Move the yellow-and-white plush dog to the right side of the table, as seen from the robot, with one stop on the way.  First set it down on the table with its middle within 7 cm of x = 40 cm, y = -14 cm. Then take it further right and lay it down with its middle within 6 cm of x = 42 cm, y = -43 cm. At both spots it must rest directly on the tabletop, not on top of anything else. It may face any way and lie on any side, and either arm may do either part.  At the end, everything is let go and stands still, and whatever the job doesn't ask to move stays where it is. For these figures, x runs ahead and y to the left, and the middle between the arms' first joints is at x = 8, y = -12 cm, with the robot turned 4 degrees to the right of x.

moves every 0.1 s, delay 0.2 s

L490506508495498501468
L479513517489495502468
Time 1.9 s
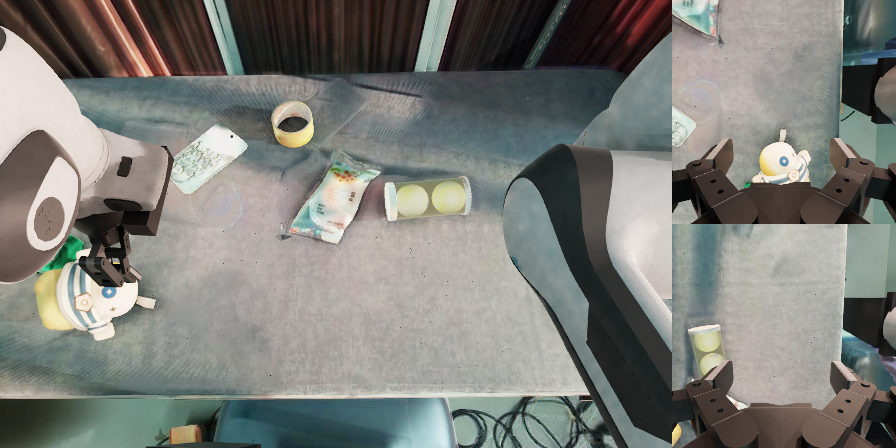C567 R562639303500600501497501400085e557557183 L435643304499600496495496400085e431556190

L473516522486494502472
L466521528481492503482
L464523531479492503492
L466522530479493503500
L466522531479492504500
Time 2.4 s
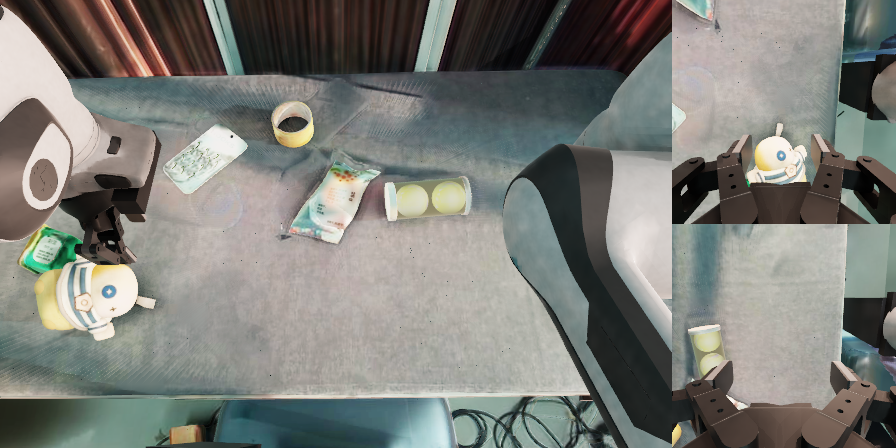C567 R562639303500600501497501400085e557557183 L427648309499599485502485401053e432552204

L465522532478492504500
L467520530479492504500
L466520531479492504500
L465521532479492504500
L467519530480492504500
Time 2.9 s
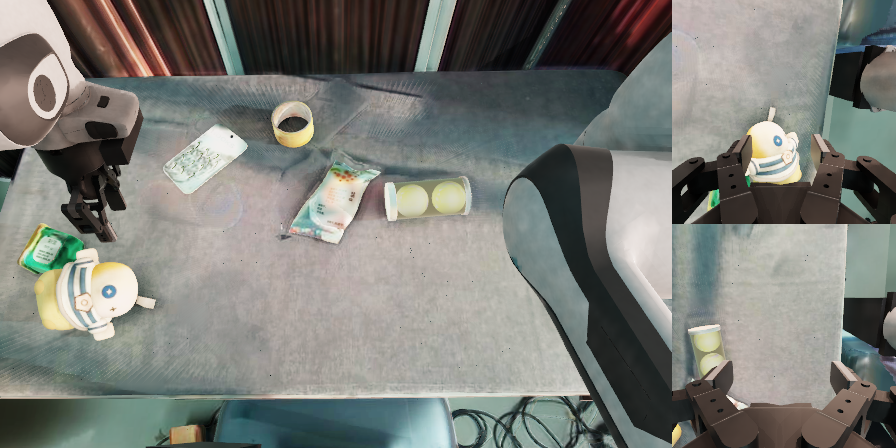C567 R562639303500600501497501400085e557557183 L414656320499593462512462408053e430550234

L466520531480492504500
L465520532479492505500
L467519530480492504500
L466521531480492504500
L465522532479492504500
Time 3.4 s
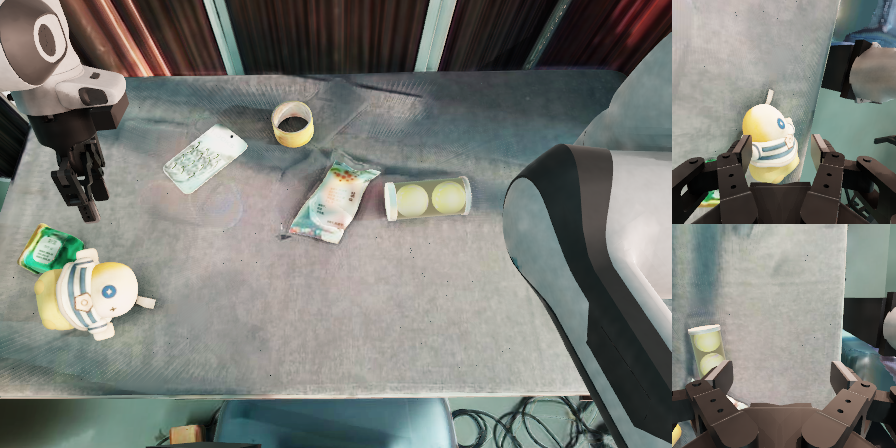C567 R562639303500600501497501400085e557557183 L404662328501584445520446418053e427556258

L467520530480492504500
L466523531480492504500
L467524530480492504500
L469523528482493504500
L476518523486495504500
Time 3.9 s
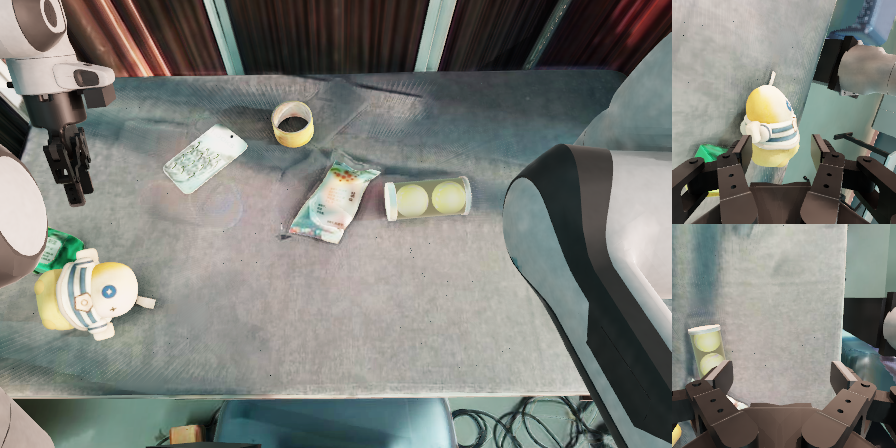C567 R562639303500600501497501400085e557557183 L393669336506570429529431434053e422571280

L484518514490496503500
L490515506492497503500
L493512501494498502500
L494510498495498502500
L494508497495498502500
